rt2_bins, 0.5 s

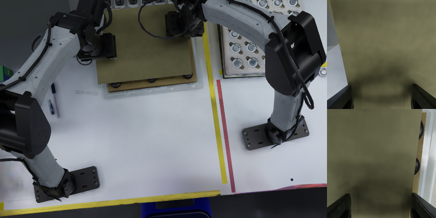R 370 -117 83, 15 18 -97, -13 -97 -20, 61. L 366 127 79, 13 -7 -99, -16 -99 5, 60. Camera 11 -6 870, 17 -1 -99, -24 -97 -3

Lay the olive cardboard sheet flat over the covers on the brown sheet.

0 139 129 129 130 122 127 98 138 131 128 130 122 129 100
